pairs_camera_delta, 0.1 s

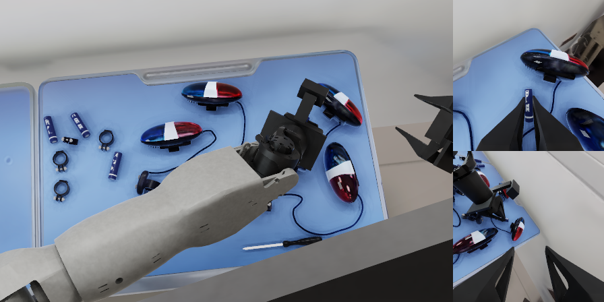R 293 -56 889, -62 -46 64, 47 -87 -17, 55. L 134 -43 1009, 32 -30 90, 88 44 -17, 13. Camera 964, 0 -30 -95

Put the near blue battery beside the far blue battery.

R: position x=+0 y=+0 z=+0 grip=+1 | L: position x=+1 y=+0 z=-1 rotation rx=-0.5 ry=+0.3 rz=+0.4 grip=-13
